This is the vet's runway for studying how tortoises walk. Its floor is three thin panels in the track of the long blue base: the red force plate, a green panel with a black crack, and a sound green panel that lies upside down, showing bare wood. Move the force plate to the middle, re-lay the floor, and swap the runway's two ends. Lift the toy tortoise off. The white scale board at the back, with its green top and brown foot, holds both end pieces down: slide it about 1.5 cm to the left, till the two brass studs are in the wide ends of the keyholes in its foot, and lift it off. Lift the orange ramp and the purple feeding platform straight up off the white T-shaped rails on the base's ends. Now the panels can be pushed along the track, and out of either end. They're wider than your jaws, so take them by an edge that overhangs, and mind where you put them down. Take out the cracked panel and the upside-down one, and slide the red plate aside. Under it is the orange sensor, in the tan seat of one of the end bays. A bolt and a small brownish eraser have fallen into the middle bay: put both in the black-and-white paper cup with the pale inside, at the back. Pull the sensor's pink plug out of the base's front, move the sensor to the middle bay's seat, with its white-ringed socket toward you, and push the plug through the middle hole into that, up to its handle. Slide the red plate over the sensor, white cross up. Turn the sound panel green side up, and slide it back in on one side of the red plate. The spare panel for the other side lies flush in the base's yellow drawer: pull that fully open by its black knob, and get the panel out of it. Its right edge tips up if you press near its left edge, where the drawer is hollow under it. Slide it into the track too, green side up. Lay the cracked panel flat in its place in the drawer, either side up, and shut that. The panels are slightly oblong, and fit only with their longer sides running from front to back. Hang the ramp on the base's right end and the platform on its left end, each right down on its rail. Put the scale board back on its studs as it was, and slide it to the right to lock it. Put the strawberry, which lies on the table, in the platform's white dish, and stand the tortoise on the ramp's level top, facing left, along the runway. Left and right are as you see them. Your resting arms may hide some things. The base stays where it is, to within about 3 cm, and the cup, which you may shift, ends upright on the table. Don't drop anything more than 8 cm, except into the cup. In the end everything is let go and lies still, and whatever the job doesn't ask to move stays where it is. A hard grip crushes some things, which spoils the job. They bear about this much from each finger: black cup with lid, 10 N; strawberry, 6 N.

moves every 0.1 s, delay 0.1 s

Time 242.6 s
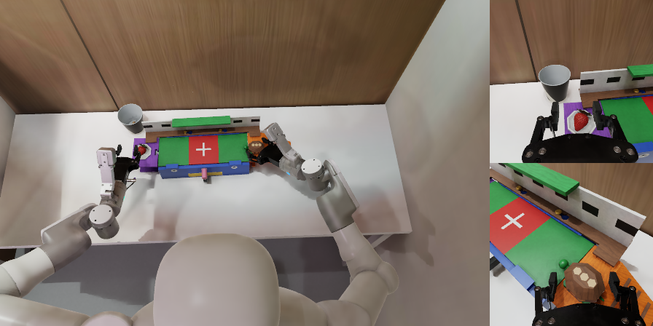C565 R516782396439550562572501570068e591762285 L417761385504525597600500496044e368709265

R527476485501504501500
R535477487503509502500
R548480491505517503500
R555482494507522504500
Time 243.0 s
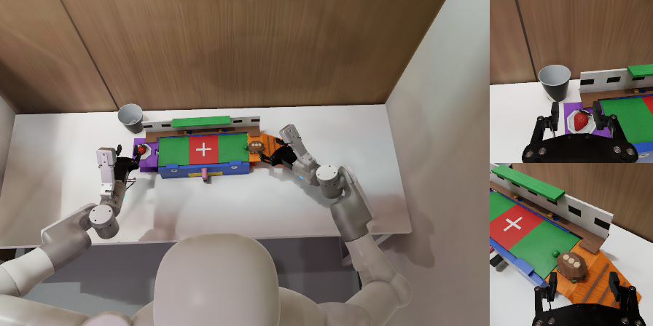C565 R528772392445546569578501562068e598762276 L417761385504525597600500496044e368709265

R559485494508524504500
R559485494508525504500
R556485494508524504500e485519467
R552485495508522503500
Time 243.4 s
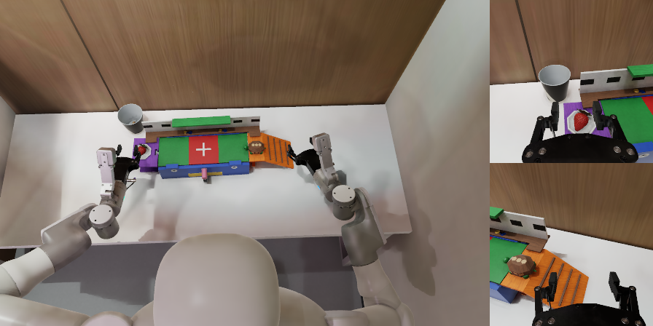C565 R553764390471534590595500531068e598768261 L417761385504525597600500496044e368709265

R538489496506516502500
R524493497504510501500
R511497498502505500500
R503499499
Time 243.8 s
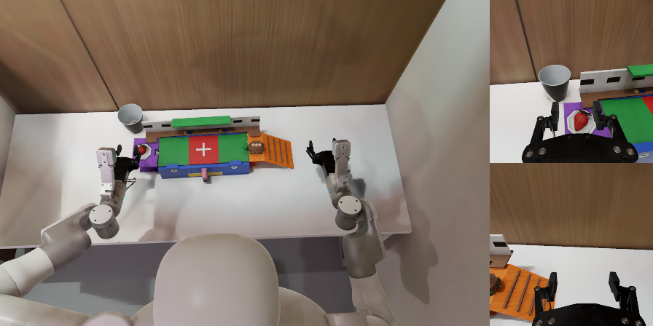C565 R567760389490526596599500511068e593773255 L417761385504525597600500496044e368709265

hold
hold
hold
hold
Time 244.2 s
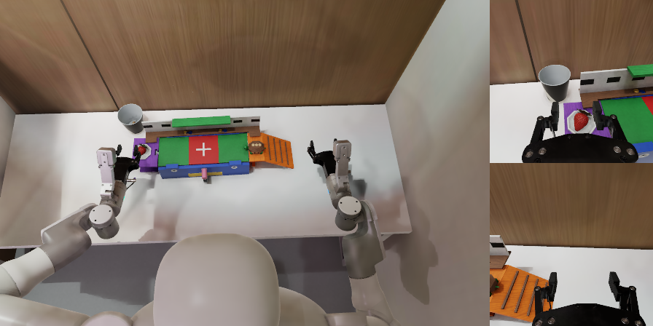C565 R567760389490526596600500510068e593773254 L417761385504525597600500496044e368709265

hold
hold
hold
hold
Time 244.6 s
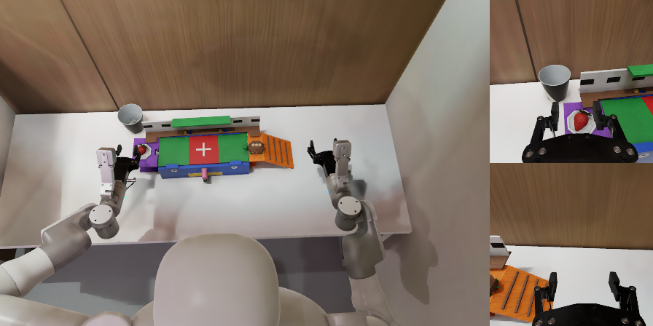C565 R567760389490526596600500510068e593773254 L417761385504525597600500496044e368709265

hold
hold
hold
hold
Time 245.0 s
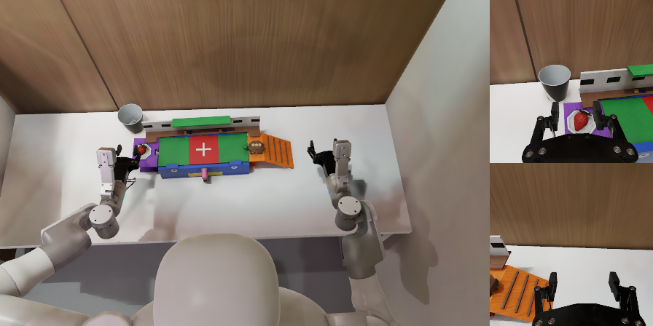C565 R567760389490526596600500510068e593773254 L417761385504525597600500496044e368709265

done
